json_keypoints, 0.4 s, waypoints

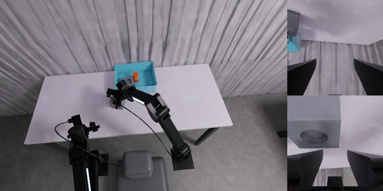R 406 161 111, 17 64 -75, -97 26 1, 42. L 193 305 223, 79 21 -58, -26 96 -1, 64. Camera -150 -35 1072, 52 -2 -86, -7 -100 -2
{"right": {"points": [385.9, 84.4, 201.1, 435.6, 152.6, 110.3, 375.9, 168.8, 110.9]}, "left": {"points": [98.2, 279.3, 292.2, 182.0, 345.0, 222.8, 204.1, 264.3, 223.4]}}

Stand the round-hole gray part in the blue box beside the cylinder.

{"right": {"points": [385.9, 83.9, 194.9, 438.2, 151.7, 104.3, 372.8, 169.4, 105.2]}, "left": {"points": [98.3, 279.4, 292.1, 181.9, 345.4, 222.6, 204.2, 264.4, 223.2]}}
